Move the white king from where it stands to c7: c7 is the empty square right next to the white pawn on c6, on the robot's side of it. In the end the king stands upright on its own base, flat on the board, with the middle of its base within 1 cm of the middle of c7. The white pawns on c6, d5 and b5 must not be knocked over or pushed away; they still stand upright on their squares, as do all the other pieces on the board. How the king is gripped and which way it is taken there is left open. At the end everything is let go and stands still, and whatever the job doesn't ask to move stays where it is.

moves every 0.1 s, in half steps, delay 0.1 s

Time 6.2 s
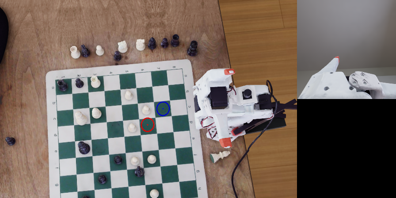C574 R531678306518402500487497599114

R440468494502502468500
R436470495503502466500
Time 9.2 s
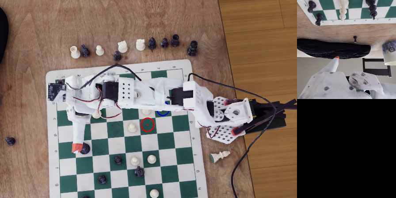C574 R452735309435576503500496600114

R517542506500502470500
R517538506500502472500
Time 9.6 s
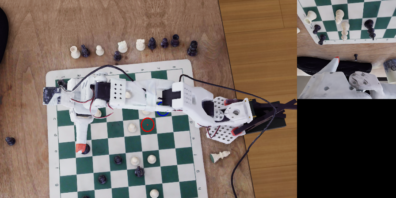C574 R456742310452587503500496600114

R516524504499502480500
R516522504500500482500
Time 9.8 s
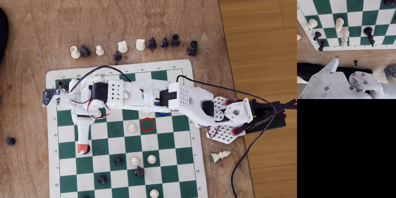C574 R458745310460591503500496600114

R512518504500500486500
R512514504500502488500
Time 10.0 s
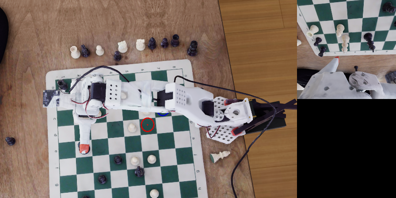C574 R459747310466594503499496600114

R510512503499502490500
R504506503499502494500
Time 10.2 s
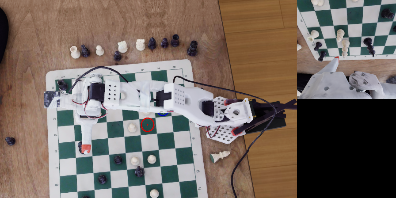C574 R461749310471596503499497600114

R502504500
hold
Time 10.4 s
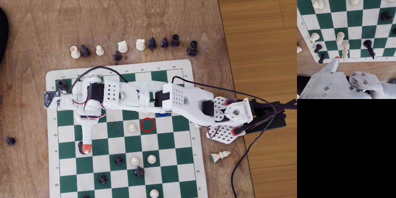C574 R462750310474596503499497600114

R496496501
R494498501
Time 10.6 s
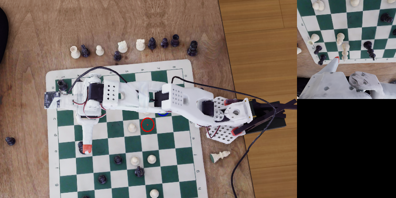C574 R462750310475597503499497600114

R494498501
R496496501
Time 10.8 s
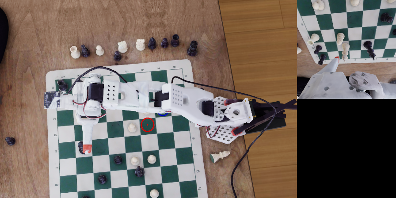C574 R462750310474597503499497600114

hold
hold
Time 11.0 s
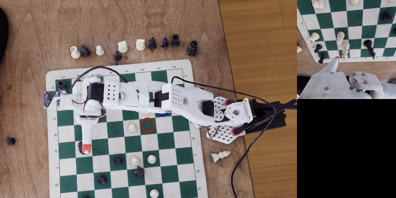C574 R462750311474596503499497600114

hold
hold
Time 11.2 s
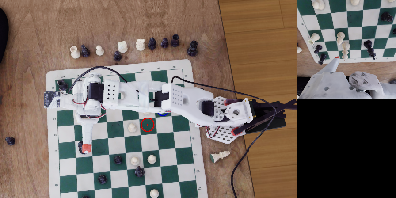C574 R462750311474597503500497600114

R496500499500500502460
R496504499500500500460
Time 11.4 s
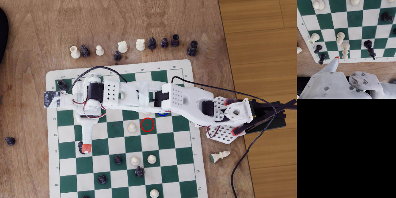C574 R462750311474597503500497600109

R496508499500498500460
R494510499500498500460
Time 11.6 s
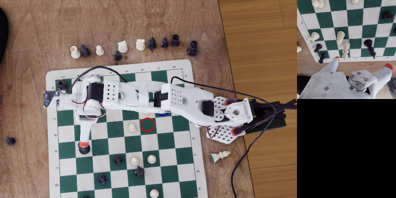C574 R461750311473596503500497600078

R496516499500500498460
R494520499500500498474
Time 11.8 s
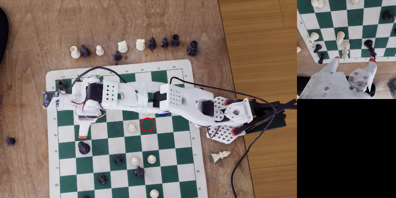C574 R461751311474596503500497600050

R490526499500500500490
R490528499
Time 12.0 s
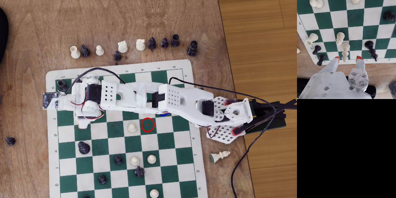C574 R460753311475597503500497600033

R494518497
R496516497
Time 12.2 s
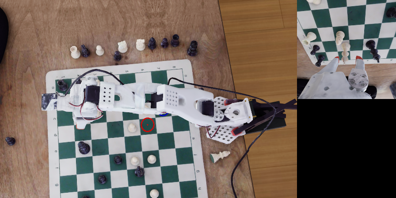C574 R459755311474596503499497600033

R494516497
R496516497
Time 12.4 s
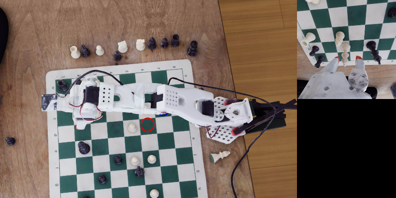C574 R459756311473596503499497600033

R498516498
R498512498
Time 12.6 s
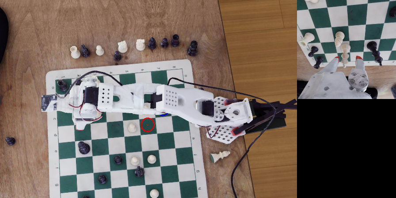C574 R458758311473596503499497600033

R499512496
R497512496
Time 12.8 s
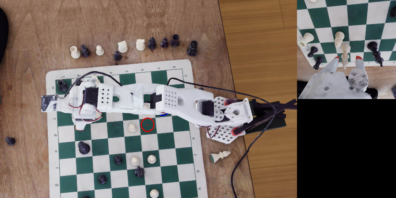C574 R458758311473596503499497600033

R497514496
R499512496
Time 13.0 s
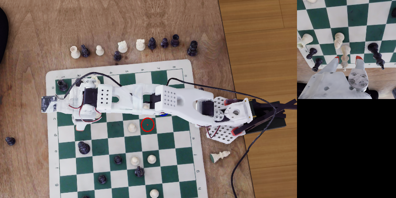C574 R458760311474596503499497600033

R499508496
R499504494
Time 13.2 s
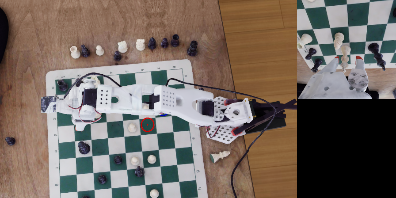C574 R458761311474596503499497600033

R499500496
hold
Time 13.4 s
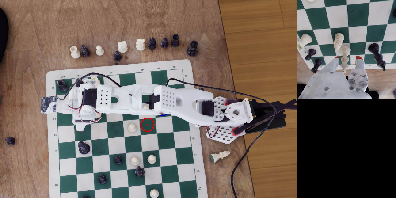C574 R458761311474596503499497600033

R501502496
R501504496
hold
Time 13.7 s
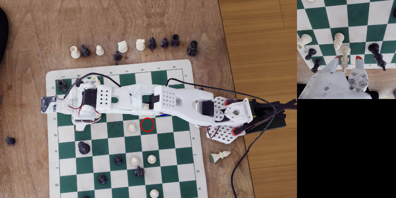C574 R458761311474596503499497600033

hold
hold
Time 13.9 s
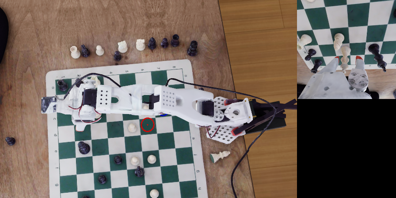C574 R458761311474597503499497600033

hold
R498498498500500500495
R499500496500500500495
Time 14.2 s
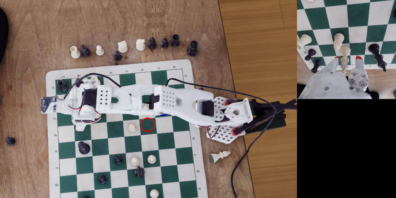C574 R458761311474596503499497600032

R501500494500500500495
R503502494498500498495
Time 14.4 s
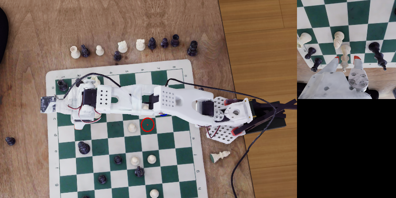C574 R457761311473596503499497600028

R503502496500500498495
R501500496500500500495
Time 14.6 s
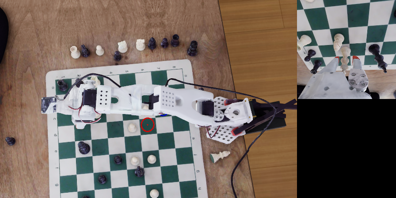C574 R458762311474597503500497600025

R501498496500502500495
R501498496500502500495
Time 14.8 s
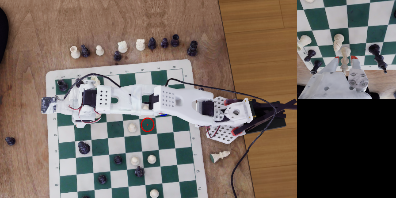C574 R458762311475597503500497600022

R501500496500500500495
R501500496500500500495
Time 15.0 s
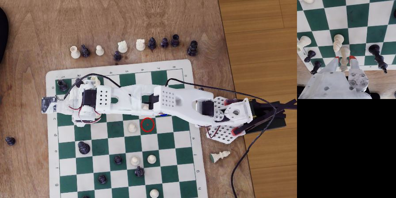C574 R458762311475597503500497600018

R499496496500500500495
R499494496500500502495
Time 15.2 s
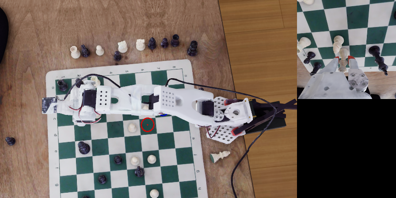C574 R458762311475597503501497600016

R501490496500500502495
R504486497500500500495
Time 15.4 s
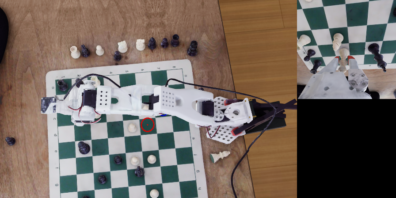C574 R458762311475597503500497600016

R496460497501500508508
R496452497501500510500
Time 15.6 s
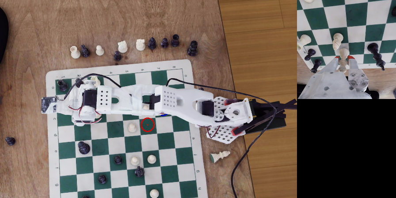C574 R458760310474596503501497600016

R498448500500500512500
R502446498500500512500
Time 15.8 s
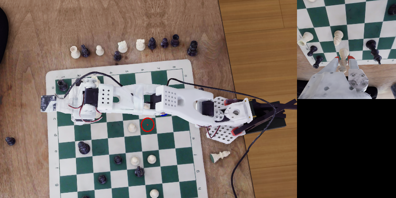C574 R458756310471596503501497600016

R518456500500500500500
R532464500499500492500
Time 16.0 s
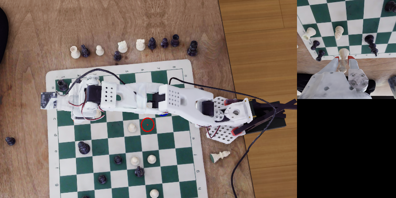C574 R459751310468595503501497600016

R548480502499502490500
R560488504499502492500
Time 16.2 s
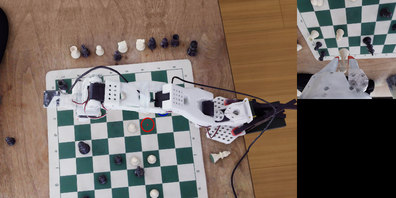C574 R462747310472596503501497600016

R564500505499504494500
R557498508
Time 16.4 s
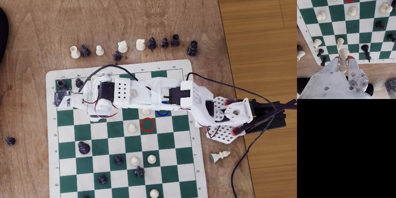C574 R469747310475597503501497600016

R553498509500504500500
R550498507500504502500
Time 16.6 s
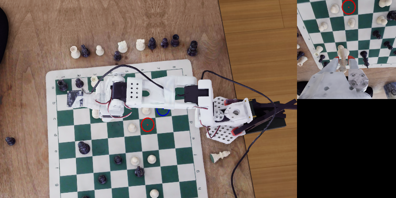C574 R476747310476597503501497600016

R547498508500506502500
R545498510500508502500
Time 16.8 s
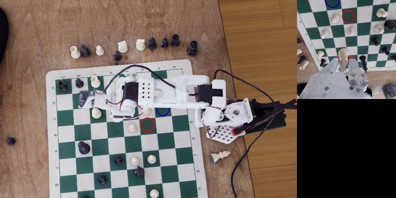C574 R481747310476597503501497600016

R543498512500508502500
R541496512500508502500
